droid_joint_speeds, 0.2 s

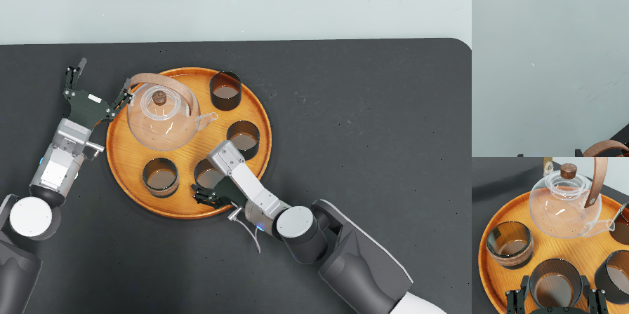R joints 26 23 -53 -89 35 32 -3, 495 54 49, 58 58 -57, 70 -71 0, 69. L joints -12 38 21 -90 -17 -5 -1, 602 231 228, 95 -32 3, -28 -88 -38, 70. Camera 91 5 1083, 39 0 -92, 1 -100 0

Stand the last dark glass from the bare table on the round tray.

[-0.05, 0.11, 0.05, -0.21, 0.05, 0.10, -0.04, 0.00, 0.00, 0.00, 0.00, 0.00, 0.00, 0.00, 0.00, 0.00]
